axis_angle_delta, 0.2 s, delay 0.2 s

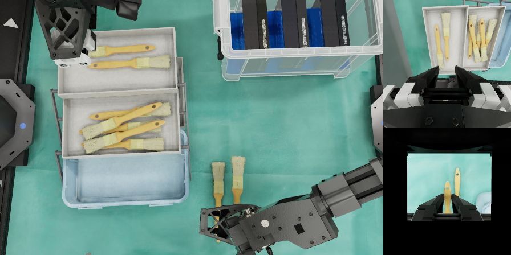R -202 -71 67, -3 4 -100, 7 100 4, 13. L 107 181 249, 0 -10 -100, -100 -4 0, 35. Camera -150 0 799, 18 3 -98, 1 -100 -2

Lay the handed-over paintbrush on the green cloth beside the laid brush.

right position: -0.5 -0.2 -2.9; rotation: -0.73 -0.44 0.53 3.7; gripper: 0.0
left position: 0.3 0.4 -0.3; rotation: 0.57 0.23 0.79 1.9; gripper: 3.6
